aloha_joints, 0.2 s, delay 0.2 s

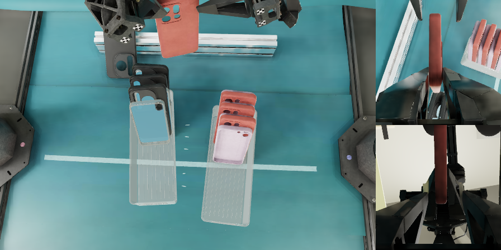R joints -46 -3 13 80 61 90, 183 -37 344, -28 93 -25, -96 -27 7, 34. L joints 25 -7 -2 -11 56 10, 165 37 343, 15 -68 -72, -96 -27 6, 11. Camera -158 -31 790, 28 3 -96, 4 -100 -2
[0.438, -0.129, -0.027, -0.184, 0.979, 0.174, 0.15, -0.800, -0.049, 0.225, 1.391, 1.073, 1.576, 0.49]

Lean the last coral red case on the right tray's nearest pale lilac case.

[0.425, -0.121, -0.052, -0.185, 0.996, 0.165, 0.00, -0.883, -0.132, 0.217, 1.315, 1.153, 1.596, 0.49]
